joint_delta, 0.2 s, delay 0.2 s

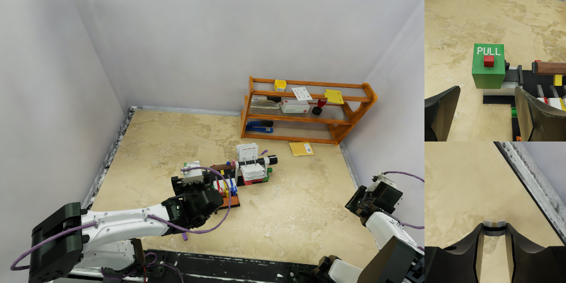R joints -31 72 30 -2 1 0, 253 -479 59, 58 -42 -70, -58 -81 1, 26. L joints -62 72 36 -7 -69 -43, 260 145 149, 94 23 -27, 25 -97 3, 71. Camera -83 53 819, 62 4 -79, 8 -100 2

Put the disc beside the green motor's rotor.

R497493498492497500486 L500500500500500500499
